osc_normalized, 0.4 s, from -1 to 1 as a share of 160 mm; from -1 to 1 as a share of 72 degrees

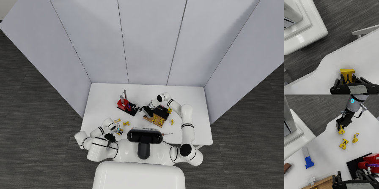R 379 27 164, -3 43 -90, 65 70 31, 50. L 243 231 19, 12 -5 -99, 40 92 0, 24. Camera -151 -2 1458, 48 3 -88, 7 -100 0

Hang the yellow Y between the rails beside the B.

[0.000, 0.000, 0.000, 0.000, 0.000, 0.000, -0.62, 0.149, -0.199, 0.187, -0.035, -0.110, -0.075, 0.61]
